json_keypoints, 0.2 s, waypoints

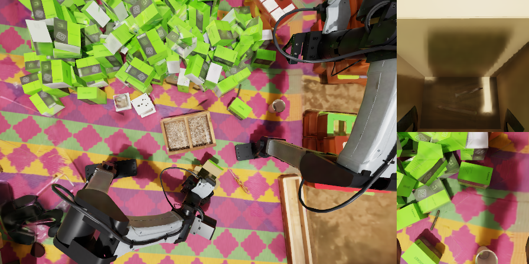R 282 -356 299, 47 1 -88, -1 -100 -1, 98. L -80 -49 25, 53 -46 -71, -66 -75 -1, 68. Camera 52 -1 720, 8 -8 -99, -13 -99 7
{"right": {"points": [225.2, -356.9, 405.0, 282.5, -296.9, 300.2, 281.8, -414.6, 298.6]}, "left": {"points": [-144.3, 6.2, 110.0, -109.3, -82.3, 24.7, -51.0, -16.1, 25.5]}}

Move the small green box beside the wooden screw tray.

{"right": {"points": [225.3, -357.0, 405.1, 282.6, -296.7, 300.4, 282.0, -414.8, 298.7]}, "left": {"points": [-144.3, 6.2, 110.0, -119.1, -93.4, 24.5, -41.2, -5.0, 25.7]}}
